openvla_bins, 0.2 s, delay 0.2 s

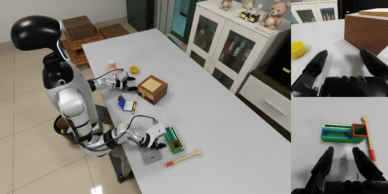R 75 202 726, 70 26 67, 36 68 -64, 44. L -63 -86 1008, 93 -4 36, 27 74 -62, 78. Camera 719, 0 -67 -74

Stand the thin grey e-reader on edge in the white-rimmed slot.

128 128 128 128 128 128 145 128 128 128 128 128 128 255
